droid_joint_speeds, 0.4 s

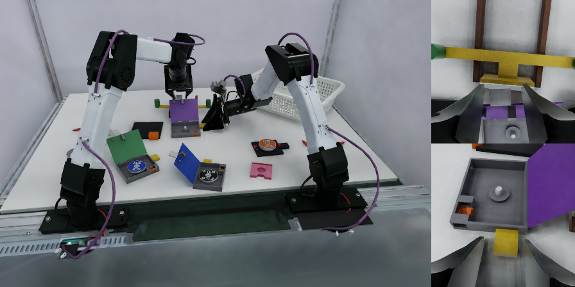R joints 17 133 77 19 -70 -37, 421 -20 18, -3 98 -21, 100 3 0, 45. L joints -31 127 107 -28 -22 -23, 511 65 97, 71 0 -70, 1 -100 1, 45. Camera -575 52 607, 82 -9 -56, -11 -99 0

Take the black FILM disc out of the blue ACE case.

[0.01, -0.16, 0.00, -0.19, 0.00, 0.00, 0.49, 0.00, -0.01, 0.28, -0.36, 0.01, -0.01, 0.50]
